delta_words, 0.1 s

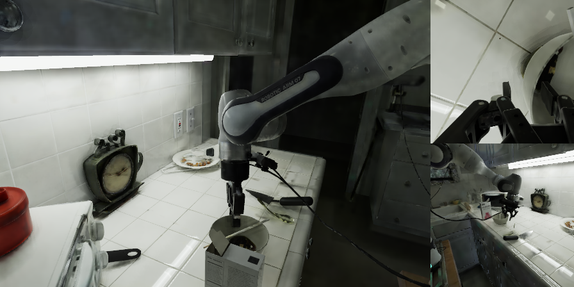R 64 440 604, 3 97 -26, 11 -26 -96, 40. Camera 492, 1 34 94, 100 -2 0

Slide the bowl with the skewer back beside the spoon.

R right 0 tipaway 0 close 3
